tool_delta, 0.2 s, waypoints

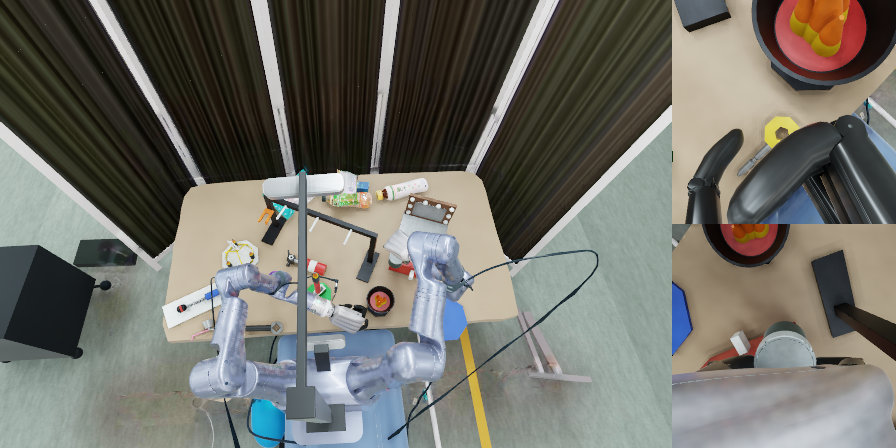R 198 1168 518, 0 100 -1, -74 1 67, 52, tips -13 86 138, -25 124 153, -27 73 96, -43 81 86, -57 79 69. L 59 1275 346, 26 93 28, 73 0 -68, 65, tips 25 76 135, 44 129 148, 37 72 85, 53 78 76, 67 77 62. Camera 1331, -1 88 48, 100 1 0

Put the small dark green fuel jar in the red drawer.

R458492498500498510450t500500500i500500500 L499501500500501500508t500500500i500500500
